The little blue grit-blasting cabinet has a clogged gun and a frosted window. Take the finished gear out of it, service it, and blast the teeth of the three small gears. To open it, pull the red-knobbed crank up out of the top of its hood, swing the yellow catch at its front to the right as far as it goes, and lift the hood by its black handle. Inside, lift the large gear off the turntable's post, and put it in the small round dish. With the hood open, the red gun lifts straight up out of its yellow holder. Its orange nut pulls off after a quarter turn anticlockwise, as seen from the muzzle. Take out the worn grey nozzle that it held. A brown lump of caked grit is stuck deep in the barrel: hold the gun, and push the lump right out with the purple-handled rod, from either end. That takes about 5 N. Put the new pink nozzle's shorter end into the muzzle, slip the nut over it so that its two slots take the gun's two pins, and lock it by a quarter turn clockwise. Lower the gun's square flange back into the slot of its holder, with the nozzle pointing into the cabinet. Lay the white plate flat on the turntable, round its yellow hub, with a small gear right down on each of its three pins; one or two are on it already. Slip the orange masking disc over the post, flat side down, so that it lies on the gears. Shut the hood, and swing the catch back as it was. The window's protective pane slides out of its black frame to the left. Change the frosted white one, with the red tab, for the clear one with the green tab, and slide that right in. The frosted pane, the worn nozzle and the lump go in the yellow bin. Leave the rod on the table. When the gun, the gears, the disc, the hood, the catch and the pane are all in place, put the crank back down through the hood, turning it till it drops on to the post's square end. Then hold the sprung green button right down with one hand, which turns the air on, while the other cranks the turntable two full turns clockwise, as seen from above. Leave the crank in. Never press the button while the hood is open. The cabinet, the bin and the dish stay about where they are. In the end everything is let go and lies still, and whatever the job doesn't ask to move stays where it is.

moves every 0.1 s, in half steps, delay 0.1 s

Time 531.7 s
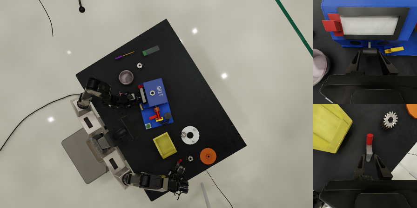C586 R536851155520590539588501452031 L463854284576562520526500403053

L505500503
L503500502
L502500504
hold
L502500501500500500460
L502500501500502500460
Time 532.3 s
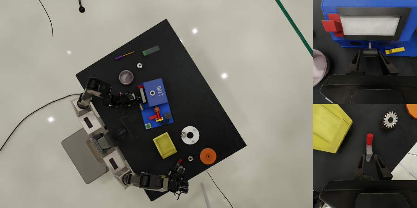C586 R536851155520590539588501452031 L464854284576562521526500403047

L500500500500502500460
L499500502500500500467
L499500502500500500467
L499500502500500500467
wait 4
L511458505501500498490
L522414507503500495490
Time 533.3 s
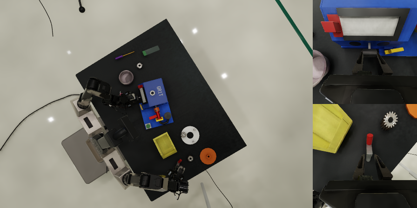C586 R536851155520590539588501452031 L464854284575563520525500403034

L540378511502500485490
L554362515504498479490
L569368518504498474490
L583368522504498472490
L593382525504498472490
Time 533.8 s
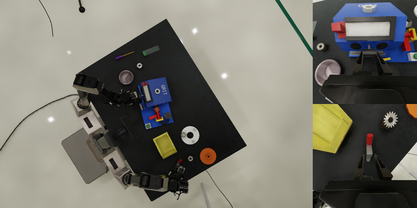C586 R536851155520590539588501452031 L472833286578559520524502403034

L596400528503496476490
L587428524502496482490
L578448523501496484490
L570458520501498487490
L570466520502498489490
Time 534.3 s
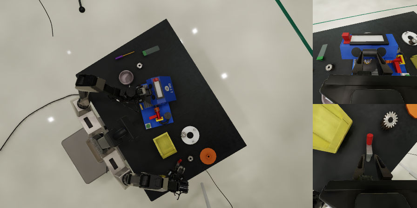C586 R536851155520590539588501452031 L492813292587545522524501403034

L573472523502496489490
L576476522502496489490
L576484522501498491490
L573490520500498493490
L565494520500496496490
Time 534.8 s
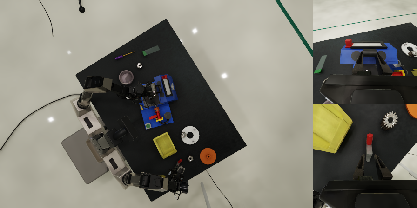C586 R536851155520590539588501452031 L508807296590538523524501403034

L547498515
L540500511499498497490
L534502510
L531502510499498497490
L525502509
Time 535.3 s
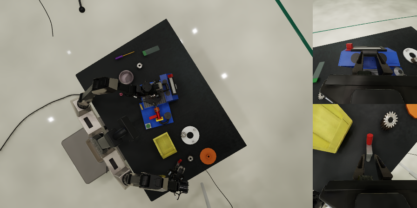C586 R536851155520590539588501452031 L519807299591536523525501403034

L517502506
L513502506
L514502504499498497490
L516502505
L516502505
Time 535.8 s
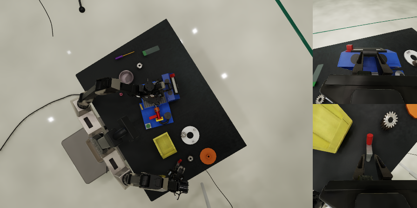C586 R536851155520590539588501452031 L523807300591534523525501403034

L516502505
L510502504
L503500502
hold
hold
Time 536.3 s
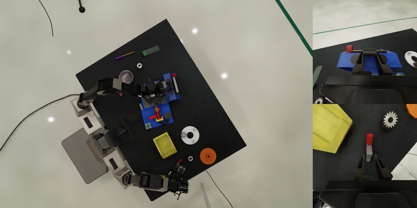C586 R536851155520590539588501452031 L525807300591534523525501403034

L502500501500500500515
L502500501501500498515
L502500501498498499513
L500500496
L499502494
hold
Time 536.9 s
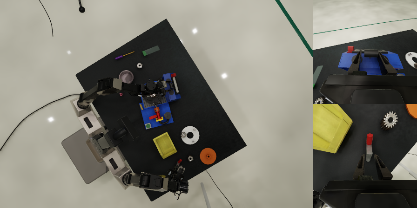C586 R536851155520590539588501452031 L525807301591534525526501403047

hold
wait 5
R487488525507506493508 L488494497500500500520
R474476549514510485508 L475490494500500500520
R461466563516508482500 L469486492500500500511
R461462565516506479500 L460486492502502494500
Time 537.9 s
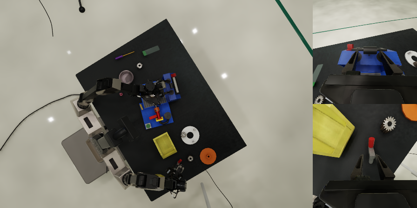C586 R534849159528586543585499447038 L523807300591534524526501403066

R460464567517508480500 L453492489503504492500
R461466565516508482500 L449500487503504495500
R461466563516508482500 L445514486503506495500
R461464563516506482500 L439528485503508495500
R459464564516506482500 L434544484504510498500
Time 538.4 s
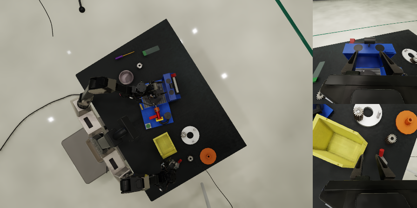C586 R527842173545575549578495437038 L512807298593528523524500403066

R471476543513502487500 L456530491502506501500
R467476548515502488500 L461536494500504512500
R467474552516510486500 L458544495498504518500
R455468568519504486500 L452554493498506522500
R453474570519504488500 L461550494497506524500
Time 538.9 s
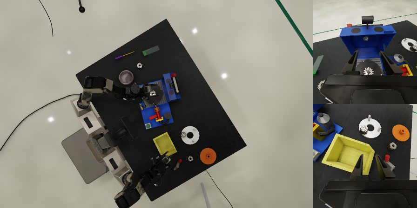C586 R521835185560562550570491429038 L501817294592535518518502402066

R451482573517506492500 L471544498496504526500
R449490574514506492500 L475540498496504526500
R460500553508500498500 L486522500498502515500
R461512551503500502500 L490518501498502515500
R463512555501508503500 L487526499497502519500
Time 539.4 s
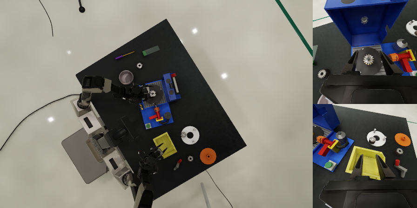C586 R513830199569551552563493422038 L494828293584553513514502401066

R453514574502508504500 L484534499497502524500
R466512554 L490522501498500515500
R465518551498504506500 L490524501498502515500
R465522556497510508500 L486532500496502521500
R458526570496508510500 L484538499496502526500
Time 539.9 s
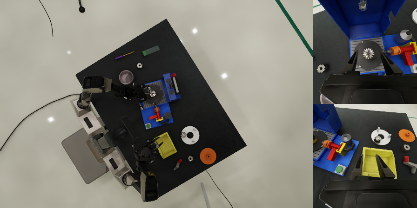C586 R506832210573552545555496416038 L490834292575566511512502401066

R467524548496502507500 L493524500497502517500
R468522546496504507500 L491526499497502517500
R467524552496510510500 L486532500496502521500
R457528568493510512500 L482540498496502526500
R468522546493504507500 L490526501497500517500
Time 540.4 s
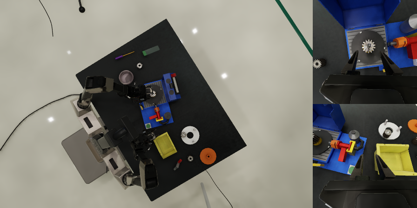C586 R500836221572557539548499412038 L487840291564577507510501401066

R470520547494504506500 L499512502498500506500
R467522552495508508500
R461526563494508510500
R469522545493504507500
R474518538494502506500
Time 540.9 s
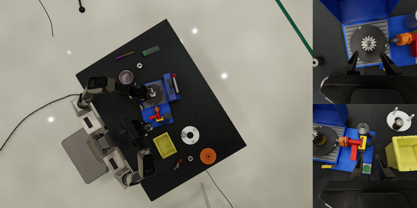C586 R492843235570565529540499408038 L486844291558581506510500401066

R476516534497504505500
R476512534497504505500
R478514527495502504500
R482510522498502503500
R486508519
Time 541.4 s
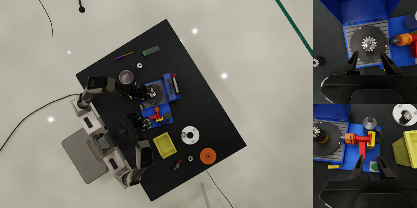C586 R488846241569568524535498407038 L486844291558581506510500401066

R485506516498500503500
R486506515
R486506515498500503500
R486506515498502503500
R489504510
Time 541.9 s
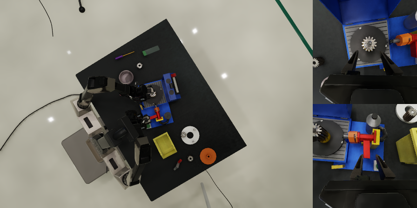C586 R486847245568570522533497406038 L486844291558581506510500401066

R491502506
R494500501
R494498501
R494498501
R494498501
R496498500
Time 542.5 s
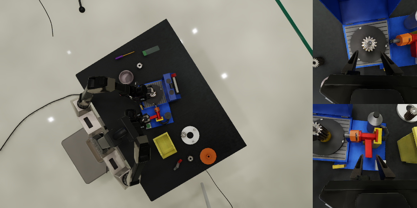C586 R486847246567571522533497406038 L486844291558581506510500401066

R497500501
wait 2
L509514501
L518526502
L521532501
L516530501
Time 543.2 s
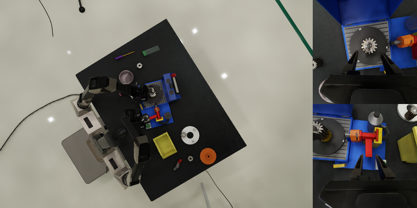C586 R485847246567571522534497406038 L488846291558581506511500401066

L515522502
L511518502
L511514502
L509514501
L511514502
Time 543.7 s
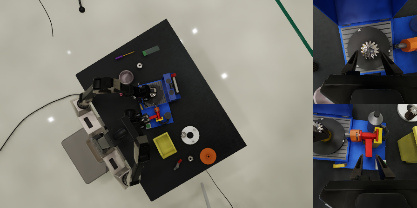C586 R485847246567571522534497406038 L491851292558582506511500401066

L509514501
L507508500
L503504499
hold
hold
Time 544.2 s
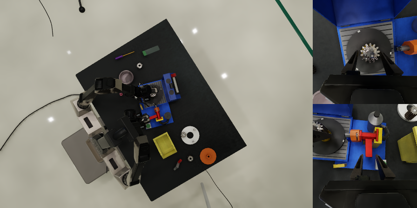C586 R485847246567571522534497406038 L492853292558582506511500401066

hold
L500500500500500500460
L500500500500500500460
L500500500500500500460
L499500502502500501460
L500500500500500500460
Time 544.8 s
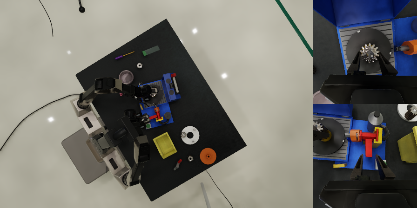C586 R485847246567571522534497406038 L492853292558581506511499401049

L500500500500500500460
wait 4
L500492500
L500484500
L500480500
L502476501
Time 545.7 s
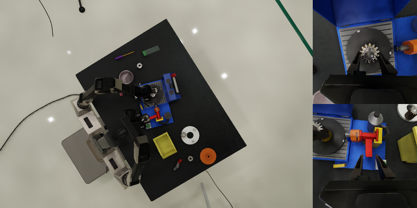C586 R485847246567571522534497406038 L492853292557582506510500401049

L502470501
L501466503
L501464503
L501464503
L501464503
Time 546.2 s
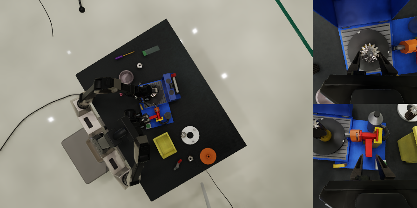C586 R485847246567571522534497406038 L492849291556582505510500400049

L501464503
L501464503
L501464503
L501464503
L501462503
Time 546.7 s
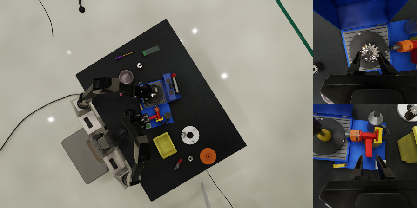C586 R485847246567571522534497406038 L492845291556583505509500400049

L501462503
L502462501
L501464503
L503464502
L503466502
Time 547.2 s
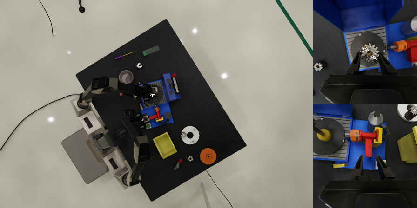C586 R485847246567571522534497406038 L492841291556583505509500400049

L503468502
L495462508501498491490
L487456513501498487490
L466460528502496478490
L448468538502496471490
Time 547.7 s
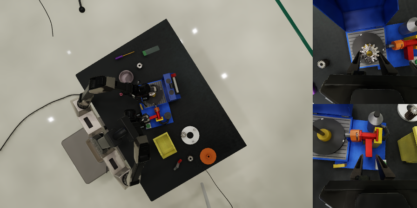C586 R485847246567571522534497406038 L490836292559581506510500401049

L435474547505494470490
L432478547504494474490
L435480547503494476490
L435484547504494479490
L458484533502496485490
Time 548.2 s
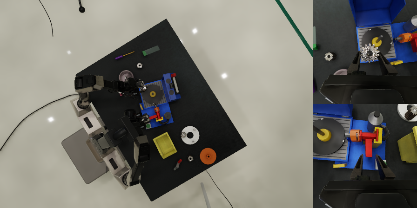C586 R485847246567571522534497406038 L475835302571569509513500401049

L460490534501496491490
L455494538503496492490
L440500547503494495490
L459494531503496495490
L461498535503494499490
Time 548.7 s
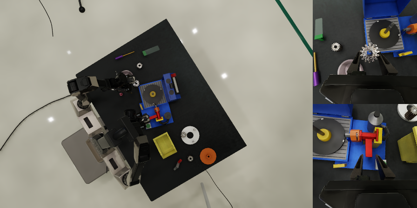C586 R485847246567571522534497406038 L462838310573568511515500401049

L456504536501496503490
L441516545502494508490
L462508530502496504490
L465510530501496510490
L458518533499498516490
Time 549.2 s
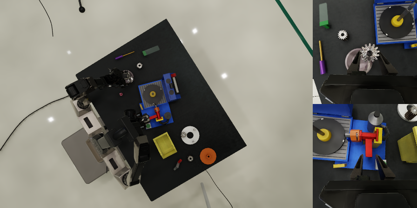C586 R485847246567571522534497406038 L451842316567573512517500402049

L447526542499496521490
L460536537499496516490
L473540528500496512490
L486530515498498506490
L496530507
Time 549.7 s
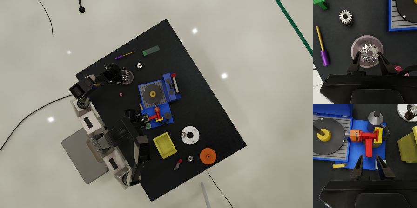C586 R485847246567571522534497406038 L441851323555582511519501402049

L504528505
L503530502
L501526498
L504518498
L504514500
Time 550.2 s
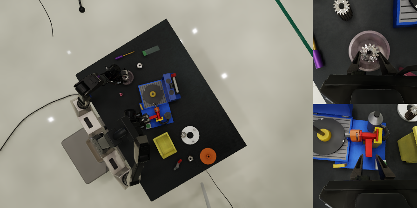C586 R485847246567571522534497406038 L441858324555583511519500402049

L504512500
L504506500
L503504499
L504502500
L504504500
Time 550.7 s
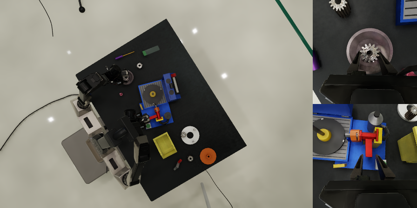C586 R485847246567571522534497406038 L441861324555583511519500402049

L504504500
L503504499
hold
hold
hold
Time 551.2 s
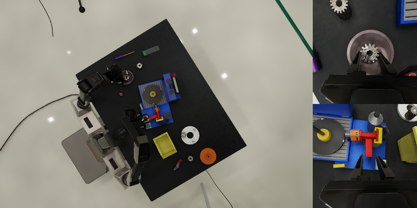C586 R485847246567571522534497406038 L441861324556582511518501402049

hold
L501500498500500500514
L501500498500500500509
L501500498500500500507
hold
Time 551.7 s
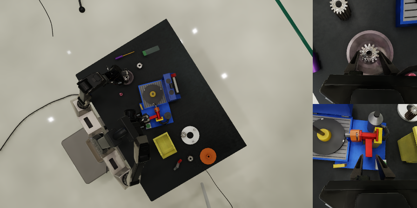C586 R485847246567571522534497406038 L442861324557582511518501402058

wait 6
R520520506 L497484498
R534538510 L496470500
R545544504 L499462502
R538536503 L501462506
R525522502 L501474506
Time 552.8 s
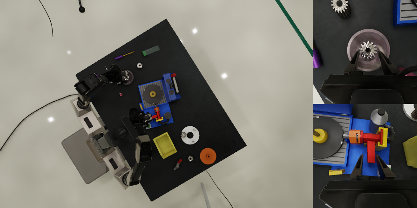C586 R490853248567571523535497406038 L440858323555583511519500402058

R514512497 L501474506
R505506496 L501472506
R505504496 L502470504
R505502496 L502474504
R505502496 L502478504
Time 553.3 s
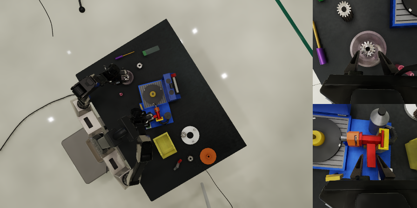C586 R492855248567571523534498406038 L439854323555583511520500402058

R504504498 L501478506
R504502498 L501478506
L502480504
L502486504
L502492504
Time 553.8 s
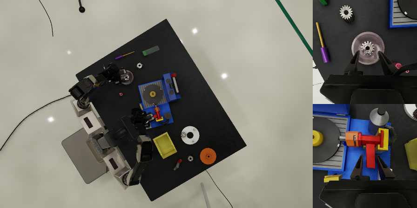C586 R492856248567571522534497406038 L439850323555583511519500402058

L502494504
L502496504
L502496504
L502496504
L503496502
hold
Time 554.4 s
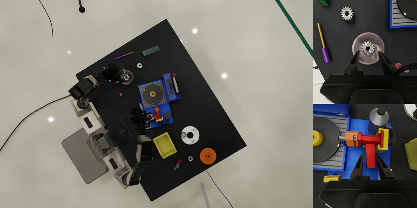C586 R492856248567571522534497406038 L439849323556582511519501402058

R500500500502500501462
R500500500502500501462
R500500500500500500476
R500500504502502501479
R499500502500500500479
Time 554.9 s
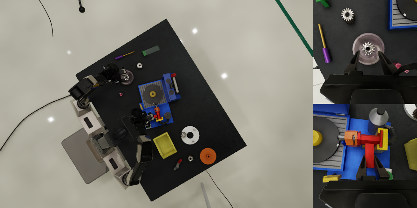C586 R492856248567571522534497406022 L439849323556582512519501402058

R501498503500500500480
hold
hold
hold
hold
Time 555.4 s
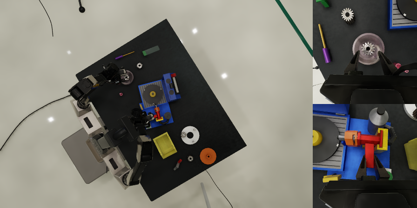C586 R492856248567571522534497406022 L439849323556582512519501402058

R499492502 L513480482497500501500
R499486502 L528462463495500504500
R500482500 L539446454494502501500
R502480501 L541444450496504500500
R502474501 L541444450494504501500
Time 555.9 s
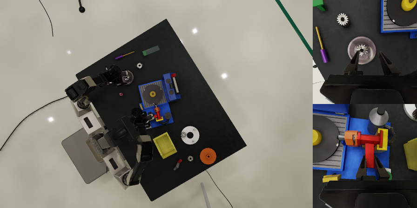C586 R492855248566572521534496406022 L444843317553584509520498402058

R502470501 L541446450493504500500
R501468503 L541446450493504500500
R502468501 L539448449493504503500
R502470501 L539448449492504502500
R502468501 L542450448492504502500
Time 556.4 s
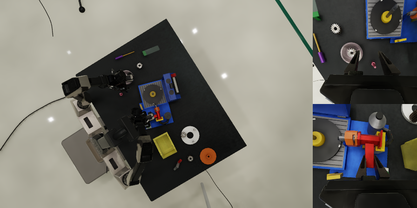C586 R492852248566572521535495406022 L452830306551586504520493402058

R502468501 L540454447491502504500
R502468501 L543456447491504504500
R502468501 L547466444486504508500
R502466501 L552474443482502510500
R501468498 L550484447484502511500
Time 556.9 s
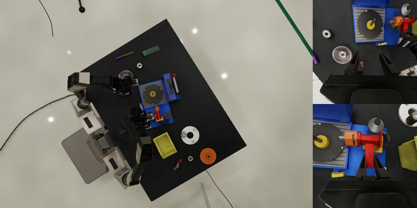C586 R492848248566572521534496406022 L461818294548588496521484403058

R488464504513492506490 L552504452479504515500
R479458511522486514490 L555522454471504520500
R474462512528482520490 L538526474481500514500
R475474510528480520490 L518522495495498508500
R473484509528480520490 L503510499
